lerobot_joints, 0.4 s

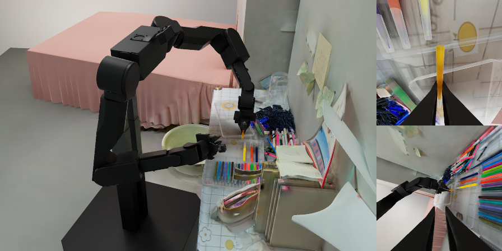R joints 6 15 20 -110 -80 1 46, 431 -12 166, 40 91 -13, 31 -27 -91, 19. L joints 63 -49 -105 85 48 -31 -47, 481 288 19, 0 0 -100, -99 -13 0, 8. Torso joints 60. Base. Camera 717 -1202 1067, -27 78 -56, 94 33 0
{"right_j1.pos": 5.9, "right_j2.pos": 14.7, "right_j3.pos": 19.7, "right_j4.pos": -110.1, "right_j5.pos": -80.3, "right_j6.pos": 1.5, "right_j7.pos": 45.7, "right_grip.pos": 19, "left_j1.pos": 63.5, "left_j2.pos": -49.4, "left_j3.pos": -105.3, "left_j4.pos": 85.0, "left_j5.pos": 47.6, "left_j6.pos": -30.7, "left_j7.pos": -46.9, "left_grip.pos": 8, "t1.pos": 60.0, "forward.pos": 0.0, "left.pos": 0.0, "turn_left.pos": 0.0}

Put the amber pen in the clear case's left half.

{"right_j1.pos": 5.9, "right_j2.pos": 14.7, "right_j3.pos": 19.7, "right_j4.pos": -110.1, "right_j5.pos": -80.3, "right_j6.pos": 1.5, "right_j7.pos": 45.7, "right_grip.pos": 19, "left_j1.pos": 65.5, "left_j2.pos": -49.2, "left_j3.pos": -105.3, "left_j4.pos": 84.4, "left_j5.pos": 50.0, "left_j6.pos": -32.2, "left_j7.pos": -49.1, "left_grip.pos": 0, "t1.pos": 60.0, "forward.pos": 0.0, "left.pos": 0.0, "turn_left.pos": 0.0}
